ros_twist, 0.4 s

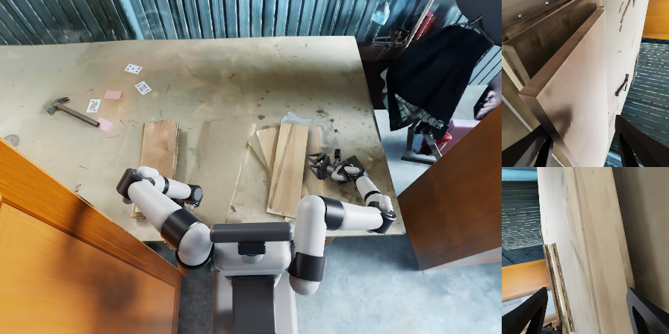R 470 -271 72, 62 69 -38, -26 -28 -92, 69. L 314 358 84, 31 83 -46, 11 45 89, 52. Camera -184 -4 1292, 46 0 -89, -3 -100 -2

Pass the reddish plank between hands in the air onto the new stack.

right_twist: {linear: {x: 0.000, y: 0.000, z: 0.000}, angular: {x: 0.00, y: 0.00, z: 0.00}}
right_gripper: {position: 0.070}
left_twist: {linear: {x: 0.011, y: 0.012, z: -0.015}, angular: {x: -0.42, y: 0.28, z: -0.23}}
left_gripper: {position: 0.076}
